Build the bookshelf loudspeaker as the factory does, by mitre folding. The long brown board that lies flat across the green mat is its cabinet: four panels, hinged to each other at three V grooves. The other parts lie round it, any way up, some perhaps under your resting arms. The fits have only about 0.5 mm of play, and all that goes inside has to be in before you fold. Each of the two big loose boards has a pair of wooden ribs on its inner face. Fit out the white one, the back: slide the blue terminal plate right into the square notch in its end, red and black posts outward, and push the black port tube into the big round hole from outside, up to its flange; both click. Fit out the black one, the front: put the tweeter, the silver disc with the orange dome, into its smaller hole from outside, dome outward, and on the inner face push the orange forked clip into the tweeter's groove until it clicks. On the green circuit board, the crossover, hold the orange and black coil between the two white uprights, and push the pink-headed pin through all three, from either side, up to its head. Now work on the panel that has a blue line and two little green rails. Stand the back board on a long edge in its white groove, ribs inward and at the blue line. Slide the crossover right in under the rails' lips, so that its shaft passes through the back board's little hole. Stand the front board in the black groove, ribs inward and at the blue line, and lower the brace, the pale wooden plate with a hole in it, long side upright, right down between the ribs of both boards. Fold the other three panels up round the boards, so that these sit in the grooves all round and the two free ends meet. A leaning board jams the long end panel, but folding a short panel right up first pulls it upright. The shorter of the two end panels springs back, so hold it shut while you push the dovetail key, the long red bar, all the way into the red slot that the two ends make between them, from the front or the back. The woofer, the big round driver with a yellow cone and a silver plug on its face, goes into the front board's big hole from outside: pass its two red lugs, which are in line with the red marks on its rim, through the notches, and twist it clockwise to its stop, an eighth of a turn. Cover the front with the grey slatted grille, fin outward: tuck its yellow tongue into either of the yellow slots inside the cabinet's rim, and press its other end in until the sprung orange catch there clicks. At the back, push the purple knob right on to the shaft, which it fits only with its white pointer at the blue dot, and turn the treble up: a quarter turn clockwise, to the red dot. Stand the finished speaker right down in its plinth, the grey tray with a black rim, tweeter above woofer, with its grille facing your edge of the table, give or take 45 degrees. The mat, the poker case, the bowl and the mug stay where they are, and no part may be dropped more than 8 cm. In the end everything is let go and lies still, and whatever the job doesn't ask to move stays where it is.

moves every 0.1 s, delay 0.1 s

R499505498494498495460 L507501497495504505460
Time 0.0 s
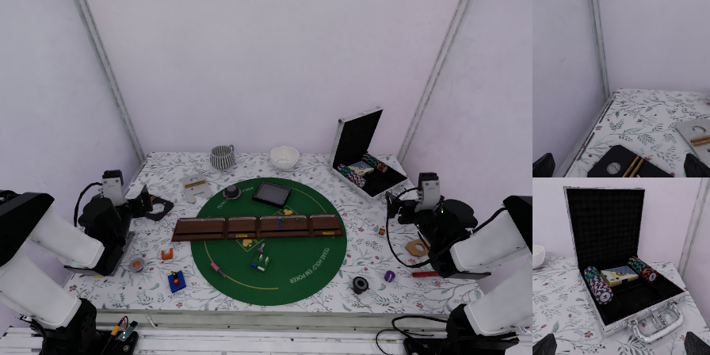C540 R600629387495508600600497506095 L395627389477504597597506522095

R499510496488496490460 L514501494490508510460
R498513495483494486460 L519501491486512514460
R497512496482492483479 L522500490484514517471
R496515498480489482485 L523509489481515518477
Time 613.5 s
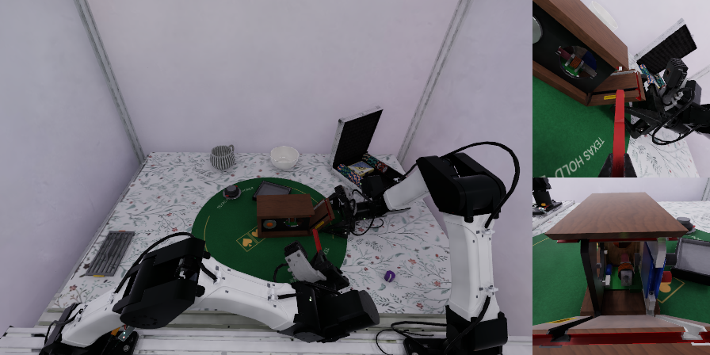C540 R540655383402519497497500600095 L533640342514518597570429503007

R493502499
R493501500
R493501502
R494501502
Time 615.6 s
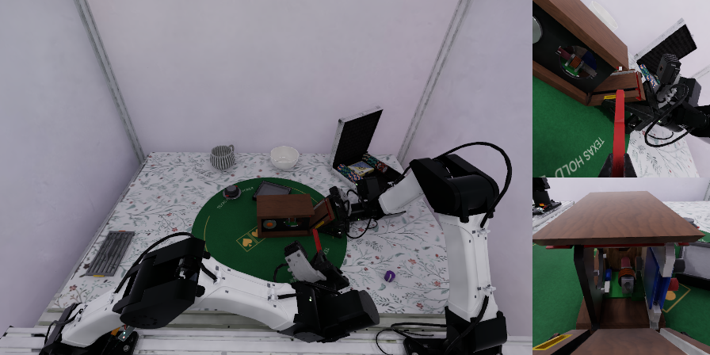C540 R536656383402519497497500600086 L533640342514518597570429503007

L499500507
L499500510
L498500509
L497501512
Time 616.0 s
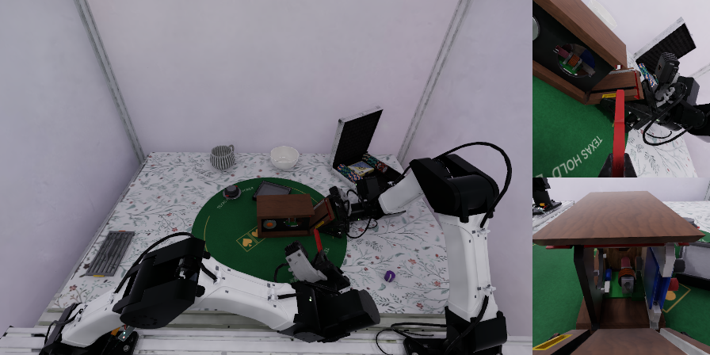C540 R536656383402519497497500600086 L534640342516518597570428502007

L495501515
L495500517
L495500515
L495499512
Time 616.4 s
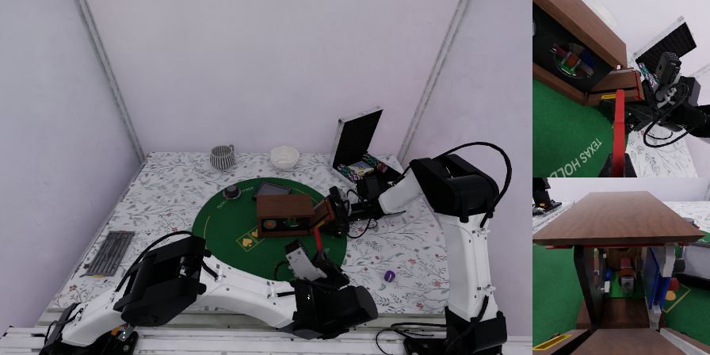C540 R536656383402519497497500600086 L534641344516518597570428502007

L496499508
L495499507
L495499507
L495499507
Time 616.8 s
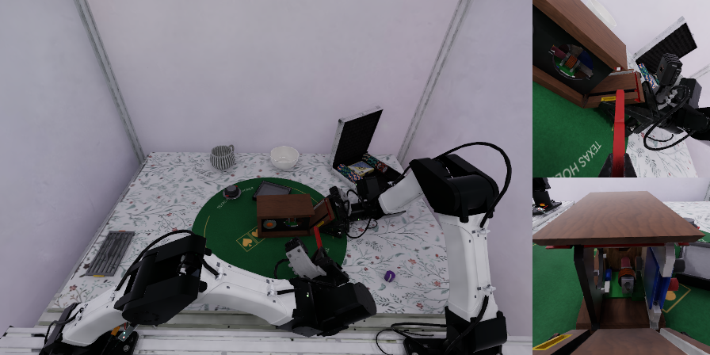C540 R536656383402519497497500600086 L534641345516518597570429502007

L496497507
L498495505
L499493502
L500494500
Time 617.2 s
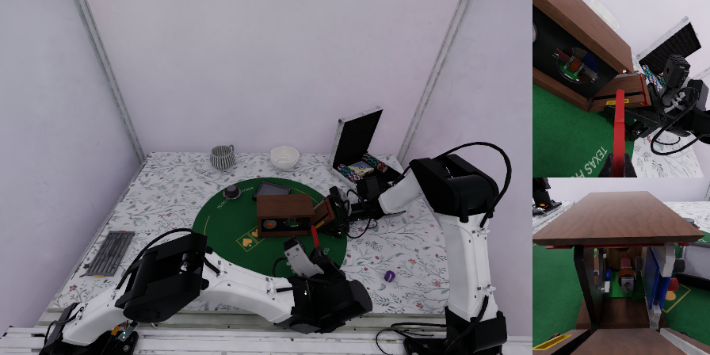C540 R536656383402519497497500600086 L532642347515519597571430503007

L500494498
L501494499
L501497499
hold
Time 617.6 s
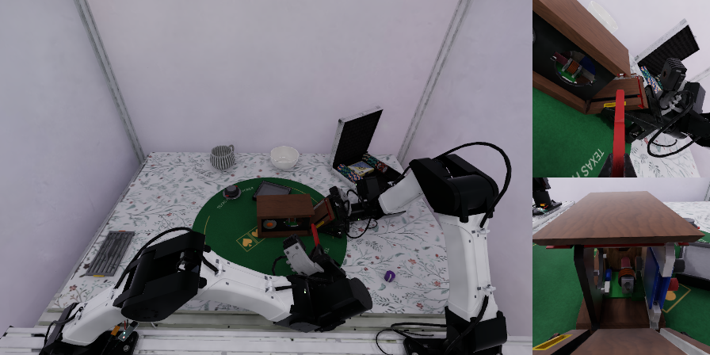C540 R536656383402519497497500600086 L532640347515518597570429503007

hold
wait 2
R498499500501500494490
R496499500502500487490
R494498501502500480490
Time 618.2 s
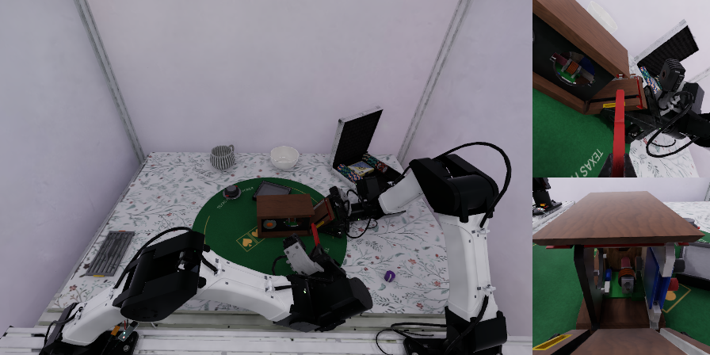C540 R536656383402519496496500600086 L532640347515518597570429503007

R492498501503501475490
R491499500503502471490
R492499499503502470490
R493500499503502469490
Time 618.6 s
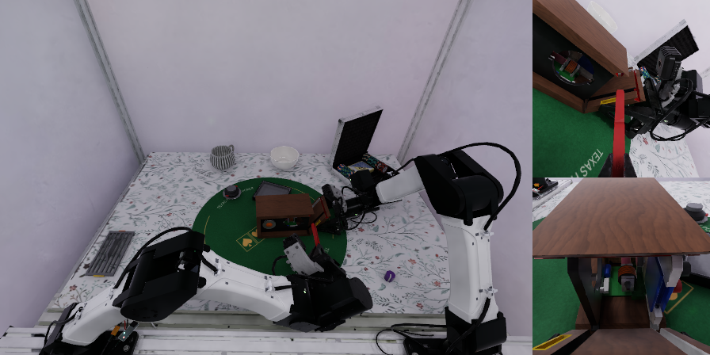C540 R534655383407537496495500600086 L532640347515518597570429503007

R494500499503502469490
R495501499503502469490
R496501498502502469490
R497503498502502468490
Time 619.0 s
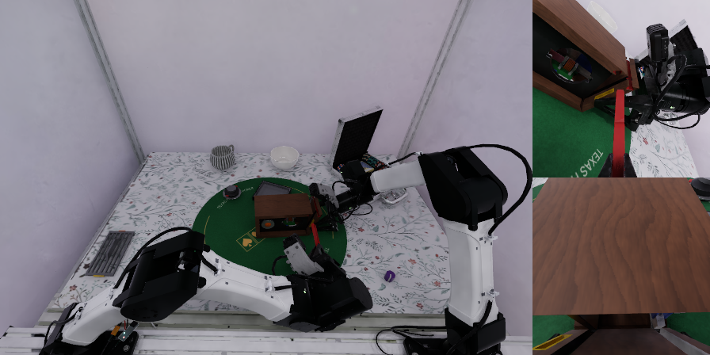C540 R531655383417555496495500600086 L532640347515518597570429503007

R497504498502502468490
R500504497502503475490
R503503497502503483490
R505503497501503489490
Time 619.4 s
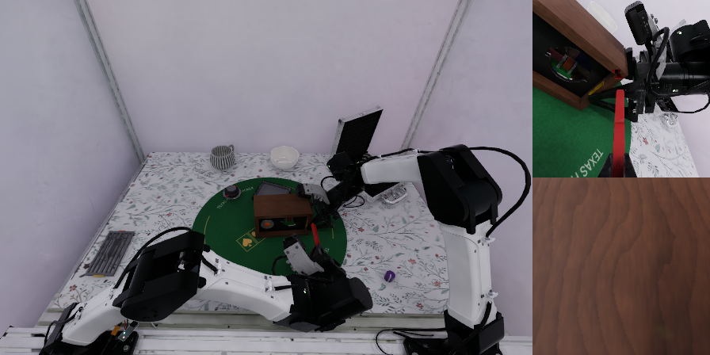C540 R529656383431572497495499600086 L532640347515518597570429503007

R505502498501503491490
R504502498501502492490
R504502498501502492490
R504501498501502492490
R504502498501502492490
R504502498501502492490
R504502498501502492490
R504502498501502490490
R503502498501502488490
R503502498501502487490
R503503498502502486490
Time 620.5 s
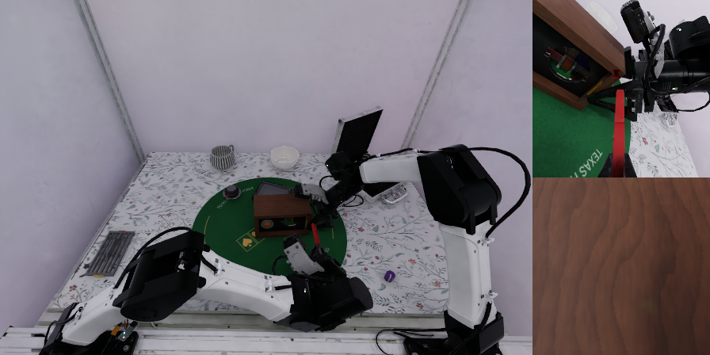C540 R529656383433574497495499600086 L532640347515518597570429503007

R503503498502502488490
R503503498501502489490
R504503498501502489490
R504503498501502490490
